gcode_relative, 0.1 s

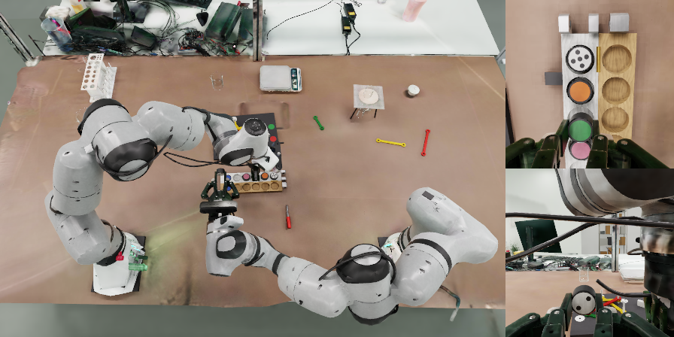R 240 148 169, 100 4 1, 4 -100 1, 29. L 305 23 46, 0 1 -100, -100 -5 0, 29. Camera -300 28 1286, 45 0 -89, 0 -100 0

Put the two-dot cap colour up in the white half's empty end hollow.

T1 G91 G1 X-0.5 Y0.7 Z0.1 A-0.2 B0.0 C0.2 S0.2
T2 G91 G1 X0.1 Y0.3 Z-0.9 A0.0 B0.0 C0.0 S0.0
